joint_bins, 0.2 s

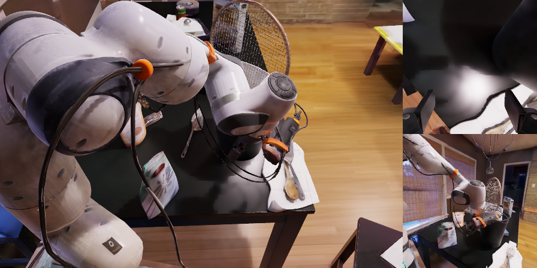R joints -23 -5 -17 -142 30 138 -130, 409 -264 211, 30 22 -93, 90 -39 20, 80. Camera -227 -269 903, 69 13 -71, 19 -98 0

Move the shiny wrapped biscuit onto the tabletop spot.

134 109 154 111 106 147 143 228
